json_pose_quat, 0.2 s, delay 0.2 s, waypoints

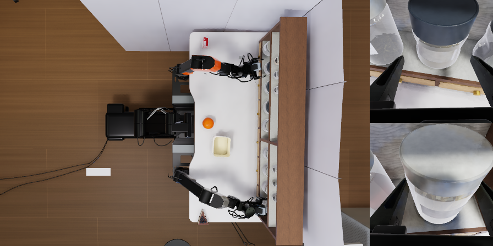R 533 -479 136, 96 -8 -26, -8 -100 1, 79. L 473 339 135, 92 18 -35, 19 -98 0, 92. Camera 10 55 2001, 1 -3 -100, 100 2 1
{"right": {"position": [0.533, -0.479, 0.136], "rotation": [0.028, 0.793, -0.030, 0.608], "gripper": 0.079}, "left": {"position": [0.473, 0.339, 0.135], "rotation": [0.055, -0.819, -0.077, -0.566], "gripper": 0.092}}

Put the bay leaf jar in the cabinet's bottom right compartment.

{"right": {"position": [0.533, -0.478, 0.136], "gripper": 0.064}, "left": {"position": [0.413, 0.339, 0.163], "rotation": [0.054, -0.820, -0.077, -0.564], "gripper": 0.094}}
